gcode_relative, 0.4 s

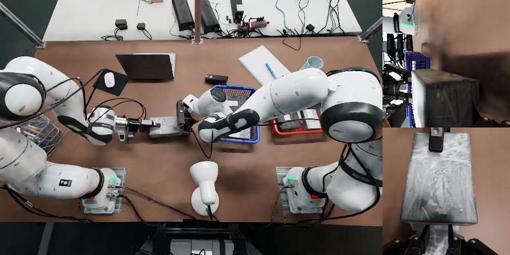R 299 100 69, -2 47 -88, 100 7 1, 31. L 284 233 62, 0 -93 -37, 0 37 -93, 88. Camera -11 34 933, 32 2 -95, 0 -100 -2

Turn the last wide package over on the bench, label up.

T1 G91 G1 X0.2 Y-16.1 Z7.1 A0.1 B-0.1 C-0.3 S30.6
T2 G91 G1 X-0.1 Y-5.5 Z25.1 A0.0 B0.0 C0.0 S88.7
